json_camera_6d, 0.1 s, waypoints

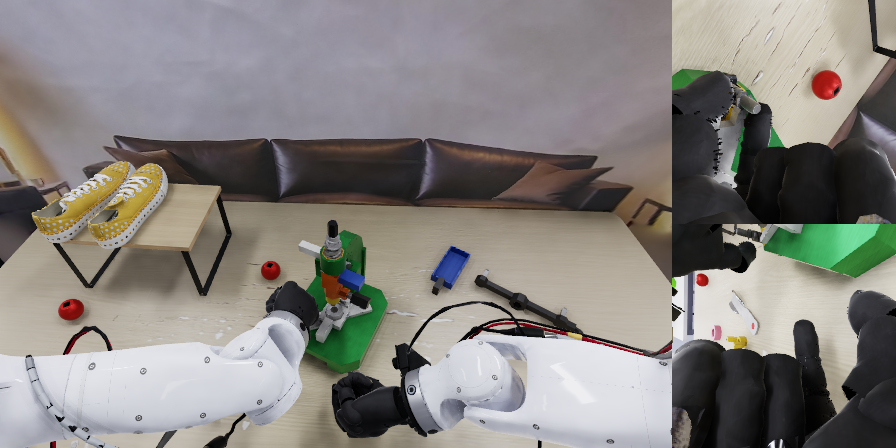R 23 275 619, -20 4 98, 96 -21 21, 29, tips -44 -127 196, -23 -160 196, -42 -128 96, -29 -131 86, -8 -124 83. L -96 198 704, -20 62 76, 17 -74 65, 20, tips -12 140 197, -9 162 183, -28 134 93, -16 135 89, 2 128 78. Camera 686, -1 -73 -69
{"right": {"position": [0.023, 0.275, 0.619], "rotation": [-0.216, -0.976, -0.001, 0.955, -0.212, 0.206], "gripper": 0.029, "thumb": [-0.044, -0.127, 0.196], "index": [-0.023, -0.160, 0.196], "middle": [-0.042, -0.128, 0.096], "ring": [-0.029, -0.131, 0.086], "little": [-0.008, -0.124, 0.083]}, "left": {"position": [-0.096, 0.198, 0.704], "rotation": [-0.965, -0.257, -0.041, 0.170, -0.740, 0.650], "gripper": 0.020, "thumb": [-0.012, 0.140, 0.197], "index": [-0.009, 0.162, 0.183], "middle": [-0.028, 0.134, 0.093], "ring": [-0.016, 0.135, 0.089], "little": [0.002, 0.128, 0.078]}}

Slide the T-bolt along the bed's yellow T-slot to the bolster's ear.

{"right": {"position": [0.023, 0.274, 0.619], "rotation": [-0.215, -0.977, -0.001, 0.956, -0.210, 0.204], "gripper": 0.032, "thumb": [-0.044, -0.127, 0.196], "index": [-0.022, -0.159, 0.195], "middle": [-0.042, -0.128, 0.096], "ring": [-0.029, -0.131, 0.086], "little": [-0.008, -0.124, 0.083]}, "left": {"position": [-0.094, 0.195, 0.705], "rotation": [-0.953, -0.158, -0.258, -0.083, -0.682, 0.727], "gripper": 0.025, "thumb": [-0.010, 0.141, 0.197], "index": [-0.008, 0.161, 0.183], "middle": [-0.028, 0.134, 0.093], "ring": [-0.016, 0.135, 0.089], "little": [0.002, 0.128, 0.078]}}
